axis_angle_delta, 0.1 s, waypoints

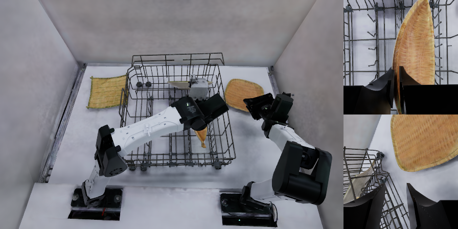R 412 -347 131, 88 6 -48, -39 -50 -78, 33. L 308 -70 216, 77 6 -63, 3 -100 -6, 7. Camera -89 -16 873, 50 3 -86, 3 -100 -1

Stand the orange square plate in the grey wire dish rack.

right position: -1.8 -4.2 -8.4; rotation: 0.76 -0.03 -0.65 34.1; gripper: 3.4
left position: -0.1 0.0 -0.5; rotation: 0.97 0.18 0.14 1.3; gripper: 0.0
